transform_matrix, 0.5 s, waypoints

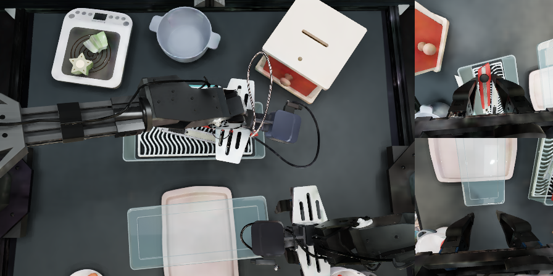R -72 -140 60, -3 30 -95, 100 9 -1, 53. L 128 -65 45, 5 -30 -95, -98 17 -10, 32. Camera -1 -1 697, 16 1 -99, 0 -100 -1
right matrix: -0.081 0.996 -0.034 -0.072 0.949 0.087 0.303 -0.140 0.305 -0.008 -0.952 0.060; gripper: 0.053
left matrix: -0.198 -0.979 0.047 0.128 -0.936 0.175 -0.305 -0.065 0.290 -0.105 -0.951 0.045; gripper: 0.032

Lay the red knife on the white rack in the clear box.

right matrix: -0.080 0.996 -0.033 -0.072 0.949 0.086 0.304 -0.140 0.305 -0.007 -0.952 0.060; gripper: 0.054
left matrix: -0.189 -0.981 0.048 0.129 -0.947 0.169 -0.273 -0.059 0.260 -0.097 -0.961 0.030; gripper: 0.000
